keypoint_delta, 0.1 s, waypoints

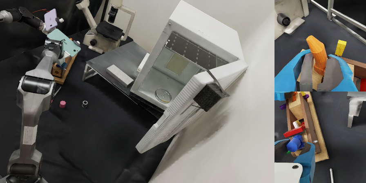R -175 745 847, 3 78 63, 92 22 -32, 36. L -171 761 1062, 81 50 31, 34 2 -94, 22. Camera 867, 26 66 71, 93 -37 0

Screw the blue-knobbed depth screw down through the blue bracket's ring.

R495497502497522473508469535 L500500500494500516506500485
